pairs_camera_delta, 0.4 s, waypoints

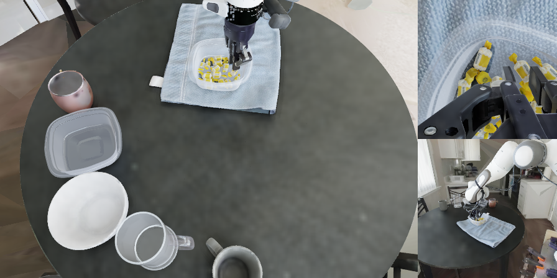R 74 -218 788, -1 43 90, 34 85 -40, 22. Camera 655, 0 -45 -89

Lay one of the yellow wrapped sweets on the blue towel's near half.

position x=+1 y=+13 z=+17 rotation rx=-1.2 ry=+1.1 rz=+0.0 grip=-1
